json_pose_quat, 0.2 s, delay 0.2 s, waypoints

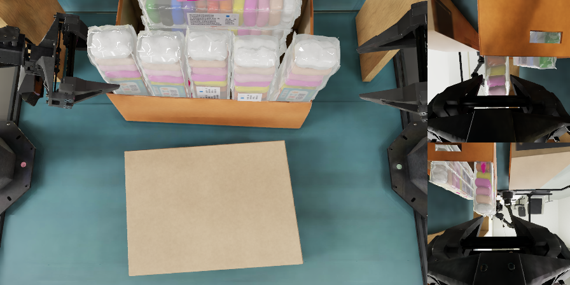R 80 -225 308, 6 84 -54, -100 6 -2, 64. L 140 166 199, 3 -91 -41, 100 4 0, 63. Camera -157 -17 795, 27 1 -96, 1 -100 -1
{"right": {"position": [0.080, -0.225, 0.308], "rotation": [0.353, -0.605, 0.636, 0.323], "gripper": 0.064}, "left": {"position": [0.140, 0.166, 0.199], "rotation": [0.393, 0.583, 0.603, -0.378], "gripper": 0.063}}

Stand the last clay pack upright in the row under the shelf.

{"right": {"position": [0.080, -0.225, 0.307], "rotation": [0.350, -0.603, 0.638, 0.326]}, "left": {"position": [0.132, 0.203, 0.237], "rotation": [0.388, 0.587, 0.604, -0.373], "gripper": 0.064}}
